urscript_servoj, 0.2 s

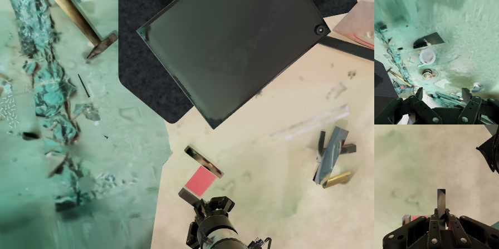R joints 55 -115 157 -133 -90 -88, 251 -321 25, 0 -1 -100, -80 60 -1, 18. L joints 71 -126 112 -103 -82 -16, 373 361 414, 47 0 -88, 1 100 0, 88. Camera 672 -80 974, -23 -20 -95, 5 -98 19
servoj([0.9561, -2.0005, 2.7424, -2.3198, -1.5762, -1.5352]) # right
rq_move(203) # right
servoj([1.2477, -2.2048, 1.9613, -1.7920, -1.4239, -0.2766]) # left
rq_move(0) # left

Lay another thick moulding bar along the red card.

servoj([0.9487, -1.9937, 2.7518, -2.3388, -1.5702, -1.5427]) # right
rq_move(162) # right
